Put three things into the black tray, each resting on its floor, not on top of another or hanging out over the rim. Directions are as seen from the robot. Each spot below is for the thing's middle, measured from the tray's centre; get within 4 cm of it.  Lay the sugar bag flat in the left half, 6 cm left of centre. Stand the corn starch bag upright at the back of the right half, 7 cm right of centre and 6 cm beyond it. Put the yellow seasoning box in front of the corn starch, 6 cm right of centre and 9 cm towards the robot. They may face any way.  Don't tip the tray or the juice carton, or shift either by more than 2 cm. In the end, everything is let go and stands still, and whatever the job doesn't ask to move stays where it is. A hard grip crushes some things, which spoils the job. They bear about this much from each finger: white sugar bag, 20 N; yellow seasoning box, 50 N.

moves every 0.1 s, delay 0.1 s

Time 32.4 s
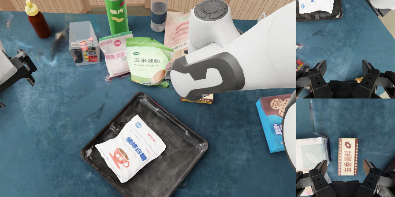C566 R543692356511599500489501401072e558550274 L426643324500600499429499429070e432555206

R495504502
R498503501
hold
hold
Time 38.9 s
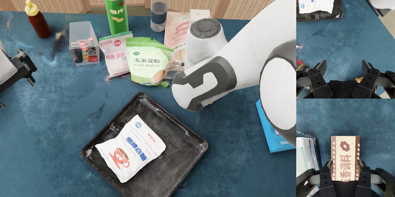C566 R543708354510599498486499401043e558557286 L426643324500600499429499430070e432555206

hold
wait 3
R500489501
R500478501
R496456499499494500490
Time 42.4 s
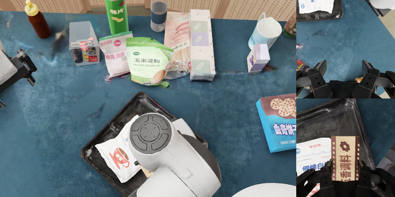C566 R509688290508600504552499415043e558546223 L426643324500600499429499430070e432555206

R499508479500491499490e479516451
R505508488501492498490
R507508493501493497490
R504508493499493498490
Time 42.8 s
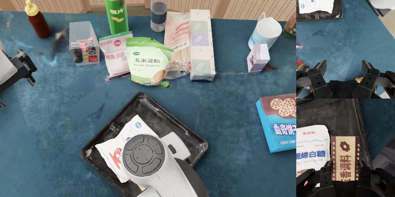C566 R507691285508599507558501419043e553549214 L426643324500600499429499430070e432555206

R501509492498494499490
R500508493498495500490
R500510494498495500490
R500511496498495500490
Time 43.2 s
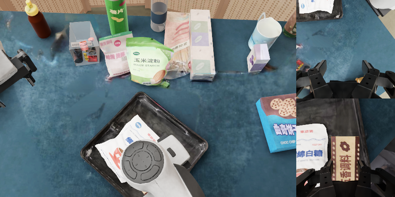C566 R507692283509599507561500421043e552550212 L426643324500600499429499430070e432555206

R500511497498495500490
R499510496498496500490
R498510494497497501490
R498509493496498501490
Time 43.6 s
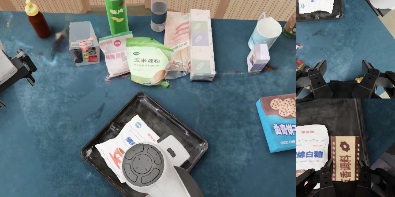C566 R508693284509599509563501422043e550550211 L426643324500600499429499430070e432555206

R498509493496498501490
R498508493496498500490
R497508493496498501490
R496506494497498501490
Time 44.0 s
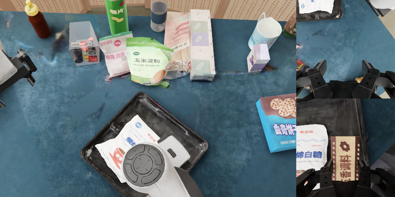C566 R508694283510599508564500423043e549550212 L426643324500600499429499430070e432555206

R495504496
R494501498
R494499499
R494498500
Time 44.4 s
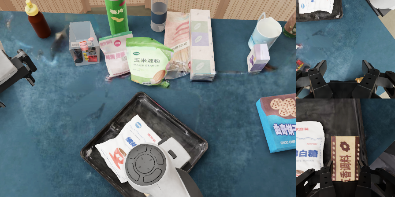C566 R508696282509599506564499424043e548549214 L426643324500600499429499430070e432555206

R495497501
R496497501
R498498501
Re502499501
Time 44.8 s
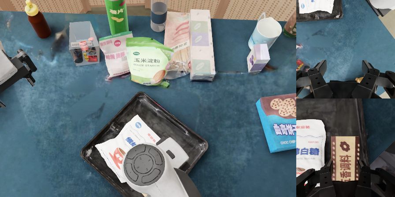C566 R507695282508600506565499424043e548549215 L426643324500600499429499430070e432555206

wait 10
R501502500
R501505501
R501506501
R500509501
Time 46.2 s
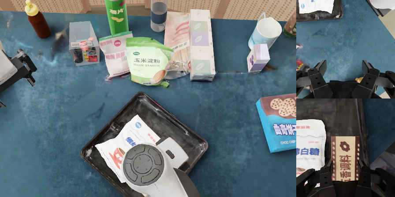C566 R507696282509599506565499424043e547549215 L426643324500600499429499430070e432555206

R498511500
R497512499
R497514497e486494528
R496515496e485494532
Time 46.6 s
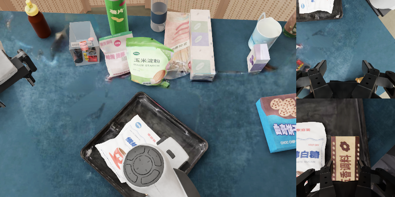C566 R508697284510599508565500424043e545549216 L426643324500600499429499430070e432555206

R495514495
R493514495497501502490
R492514495497501503490
R491513495497501503490
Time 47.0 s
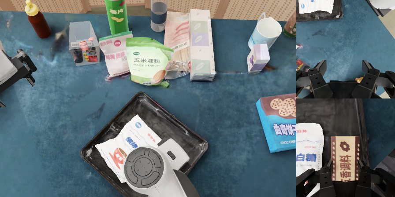C566 R509700284511599508565499424043e541549220 L426643324500600499429499430070e432555206

R491513495498501503490
R490513494498501503490e490495539
R489511493498501503490
R489509493498501503490
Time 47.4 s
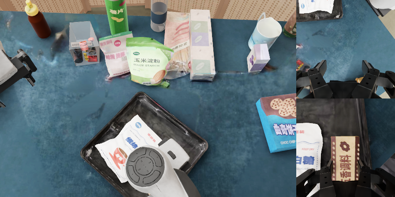C566 R510703284511599507565498424043e538548226 L426643324500600499429499430070e432555206

R488508493498501503490
R488507494498502504490
R488507493498502504490
R487506493498502504490
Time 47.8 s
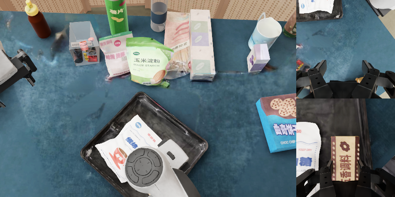C566 R510705284512599507566498425043e536548229 L426643324500600499429499430070e432555206

R487505493498502504490
R486503493499502505490
R486501493499502505490e502497515
R487501493499502505490e503497512
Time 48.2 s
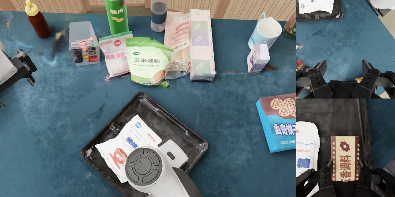C566 R510706284512599507565497424043e535548232 L426643324500600499429499430070e432555206

R487500493499502505490
R488500495499501504490
R489500496499501504490
R492500496499502503490
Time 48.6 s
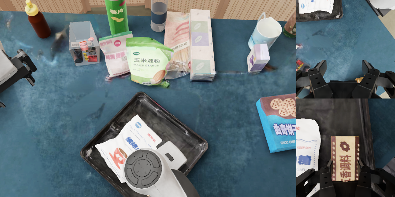C566 R508706283510599507565499424043e535548233 L426643324500600499429499430070e432555206

R496500496
R499500497
hold
hold
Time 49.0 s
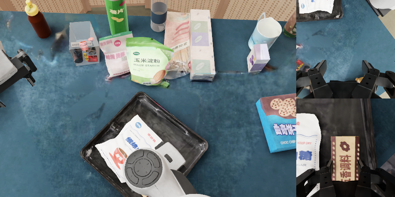C566 R507706282508600505564499423043e536548235 L426643324500600499429499430070e432555206

R502500501
R502500501
R502500501
R502500501
R502500501
R502500501
R502500501
R502500501
R502500501
R502500501
R502500502
R502500502
R502500502
R501500502
R501499502
R500499501500499500517
R500500501500499500517
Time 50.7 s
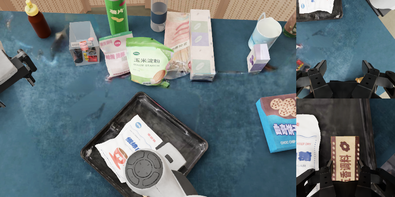C566 R507706282508599506564499423043e536548235 L426643324500600499429499430070e432555206

R500500500500500500517
R500500500499500500511
hold
hold
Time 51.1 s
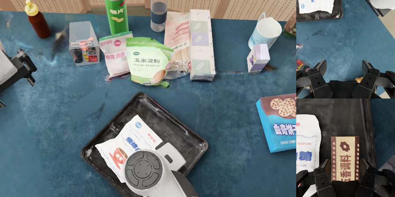C566 R507706283508599507564500423060e536548235 L426643324500600499429499430070e432555206

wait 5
R500489499
R500477499
R499455502e543514404
R497436507e557529375
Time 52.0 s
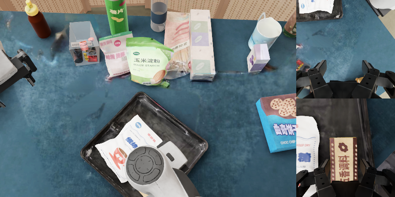C566 R509704281509600501563495422060e540549227 L426643324500600499429499430070e432555206

R491424525503501501500e546533381
R488436527506501502500
R491441537505505502500
R498451543500507500500
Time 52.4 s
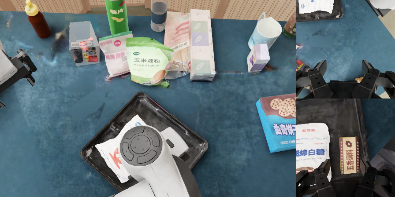C566 R505685287508600504561499421060e548553205 L426643324500600499429499430070e432555206

R501454551496510499500
R499454559494512499500
R497453562493513500500
R495456562492513500500
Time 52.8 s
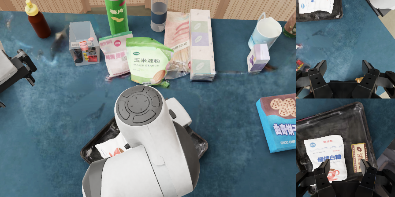C566 R506670302508600503551498414060e544556202 L426643324500600499429499430070e432555206

R493459561491512500500
R491469556491512501500
R490478553491512501500
R490485549491511501500
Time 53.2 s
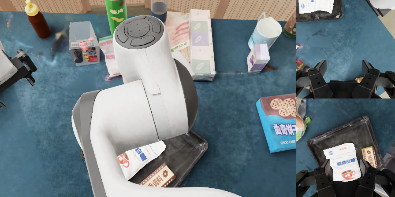C566 R506657319508600498542495409060e537553213 L426643324500600499429499430070e432555206

R491494534492508501500
R490498534493508501500
R490499537493508500500
R491497544493509500500
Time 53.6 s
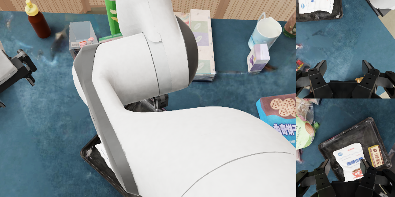C566 R505653330507600494535492407060e537548227 L426643324500600499429499429070e432555206

R491498535494507501500
R491501539493508502500
R491503542493509502500
R490505547493510502500
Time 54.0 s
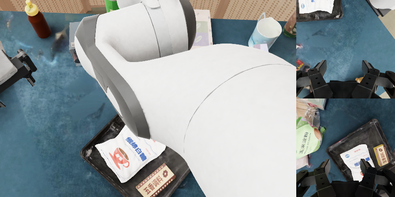C566 R505652341509599491528489405060e542546242 L426643324500600499429499429070e432555206

R488504537493508504500
R487506539493508506500
R488507543493508506500
R488508548493509505500
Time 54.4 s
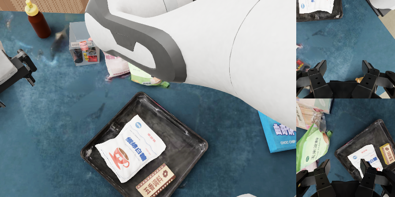C566 R505653352509599489522487403060e552547260 L426643324500600499429499429070e432555206

R488507537494507505500
R487510539493508505500
R488511541494508504500
R489509543495509502500
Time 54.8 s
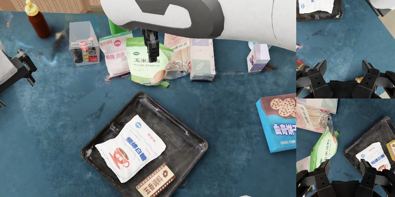C566 R504654363505599485516484403060e561551277 L426643324500600499429499429070e432555206

R490508536495507502500
R492508533496507502500
R493508530496506502500
R495507528497506501500
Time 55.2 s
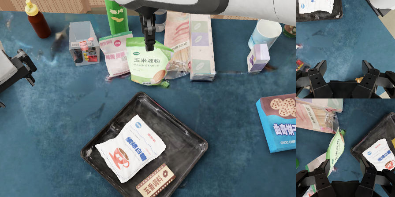C566 R502655371503598482512482402060e564557286 L426643324500600499429499429070e432555206

R496506525497505501500
R496506522497505501500
R497506518498504501500
R498506516498504501500
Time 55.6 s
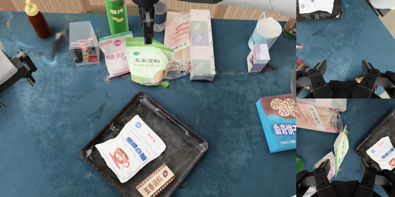C566 R501656377502598480508480402060e564561292 L426643324500600499429499429070e432555206

R498506516498504500500
R499506516498504500500
R498506517498504500500
R499507515499503500500
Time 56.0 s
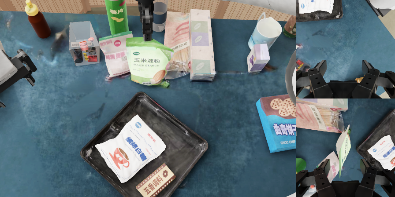C566 R501656379502598479507479402060e564563294 L426643324500600499429499429070e432555206

R499507512
R500507510
R500506508
R501505508
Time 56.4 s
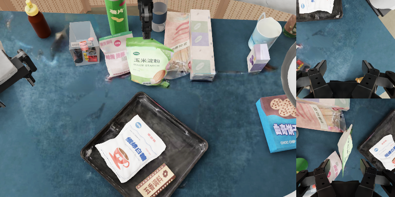C566 R501656381502598479506479402060e564564296 L426643324500600499429499429070e432555206

R500505507
R500504505
R499502502
hold
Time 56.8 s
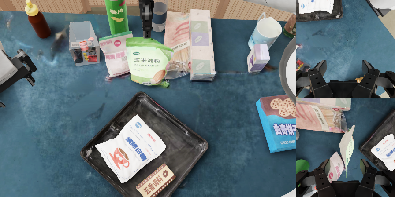C566 R501658383501598478504478402060e564566298 L426643324500600499429499429070e432555206

R499498499
R500497498
R500497498
R501498498
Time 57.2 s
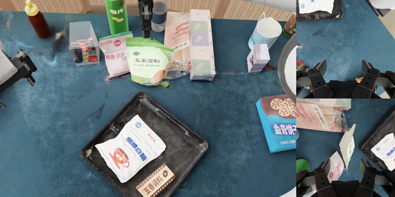C566 R500658383501598478504478403060e564567299 L426643324500600499429499429070e432555206

R502498499
R502498499
R502498499
R502498499
R502498499
R502499499
R502499499
R502500499
R502501498
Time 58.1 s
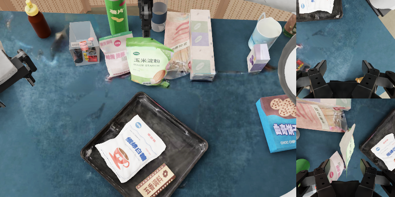C566 R501657383501598479505479402060e564566298 L426643324500600499429499429070e432555206

R501502498
R501502498
R501502498
R501501499
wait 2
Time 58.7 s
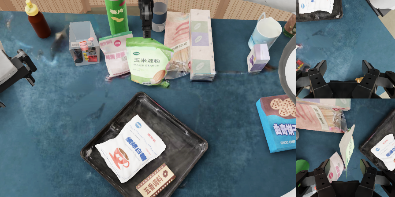C566 R501658382501598478504478403060e564566298 L426643324500600499429499429070e432555206

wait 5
R500502500500504501500
R501502499500508501500
R502509497500510501500
R502514494500510501500
R501521492499507502492
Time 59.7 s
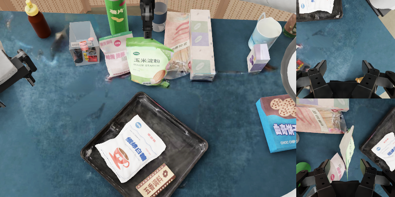C566 R502659382501598479498479402060e565566298 L426643324500600499429499429070e432555206

R500526491499505502492
R499528492499503501489
R498527493499502501495
R497522495
